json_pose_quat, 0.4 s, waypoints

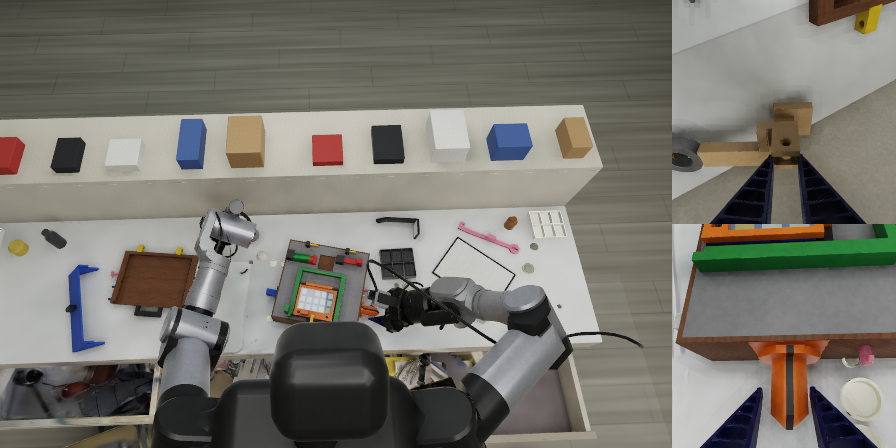R 324 -152 30, 12 67 -73, 98 -21 -3, 38. L 580 290 82, 35 31 -88, 22 89 40, 21. Camera -1 -26 1341, 42 -2 -91, -4 -100 1
{"right": {"position": [0.324, -0.152, 0.030], "rotation": [0.241, -0.728, -0.579, -0.277], "gripper": 0.038}, "left": {"position": [0.580, 0.290, 0.082], "rotation": [0.157, 0.143, 0.960, 0.184], "gripper": 0.021}}

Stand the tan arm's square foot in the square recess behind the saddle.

{"right": {"position": [0.322, -0.167, 0.048], "rotation": [0.240, -0.727, -0.580, -0.277], "gripper": 0.039}, "left": {"gripper": 0.000}}
